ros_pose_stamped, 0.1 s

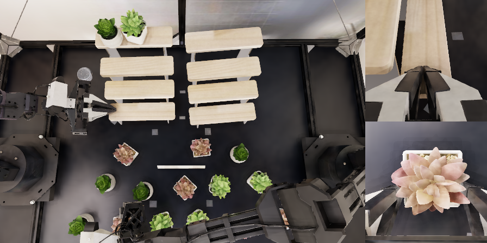R -158 151 26, -2 34 -94, 100 4 -1, 57. L 171 205 65, 2 -92 -38, -100 -3 0, 0. Camera -4 -4 713, 21 0 -98, 0 -100 0
right_pose: {position: {x: -0.1578, y: 0.1506, z: 0.0257}, orientation: {x: -0.684, y: -0.709, z: -0.118, w: 0.127}}
right_gripper: {position: 0.0575}
left_pose: {position: {x: 0.1707, y: 0.2048, z: 0.0655}, orientation: {x: 0.595, y: -0.582, z: 0.398, w: 0.386}}
left_gripper: {position: 0.0000}

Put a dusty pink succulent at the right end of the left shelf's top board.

right_pose: {position: {x: -0.1578, y: 0.1506, z: 0.0257}, orientation: {x: -0.684, y: -0.709, z: -0.118, w: 0.128}}
right_gripper: {position: 0.0582}
left_pose: {position: {x: 0.1660, y: 0.2079, z: 0.0577}, orientation: {x: 0.603, y: -0.583, z: 0.386, w: 0.384}}
